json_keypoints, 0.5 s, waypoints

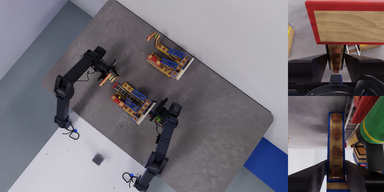R 424 -51 101, 0 87 -49, -100 0 -1, 31. L 425 216 96, 5 -81 -58, -95 13 -28, 31. Camera 296 -116 1526, 10 9 -99, 61 -79 -1
{"right": {"points": [423.9, -155.1, 160.5, 450.1, -50.7, 101.6, 398.7, -50.6, 101.3]}, "left": {"points": [418.7, 313.3, 166.3, 400.8, 219.4, 89.4, 449.7, 212.6, 103.5]}}

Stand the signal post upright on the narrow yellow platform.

{"right": {"points": [423.8, -155.1, 160.5, 434.4, -50.7, 101.5, 414.4, -50.6, 101.4]}, "left": {"points": [427.5, 317.4, 131.4, 416.9, 214.1, 70.4, 436.9, 213.5, 71.2]}}
